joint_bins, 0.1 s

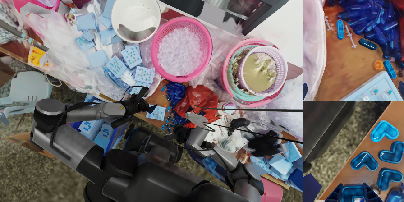R joints -34 -32 68 -109 135 -78 37, 162 -15 28, -16 21 -97, 78 62 0, 23. L joints -23 88 -75 -127 -31 18 -30, 279 227 123, 54 -42 -73, -26 -91 33, 101. Camera 228 191 993, 6 3 -100, 43 -90 0

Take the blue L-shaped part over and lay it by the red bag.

124 127 134 130 126 134 132 0 126 127 124 125 131 141 135 255
